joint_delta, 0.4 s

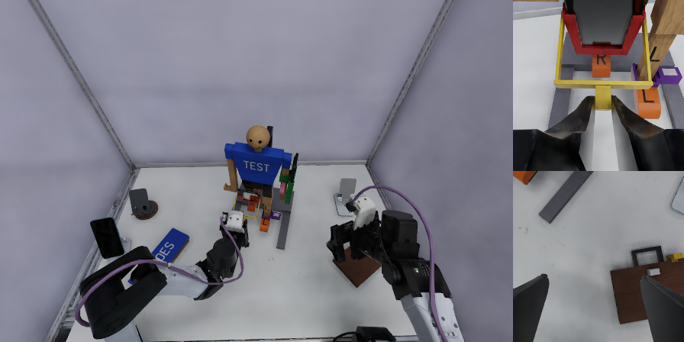R joints -3 47 49 -40 -20 -15, 250 -270 212, 76 31 -57, 37 -93 0, 89. L joints -51 104 38 63 -38 -4, 359 23 138, 97 -23 -4, -23 -97 4, 14. Camera -79 -18 836, 69 -1 -72, -2 -100 0

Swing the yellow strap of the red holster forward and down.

R500500500500500500501 L500506492467515491521
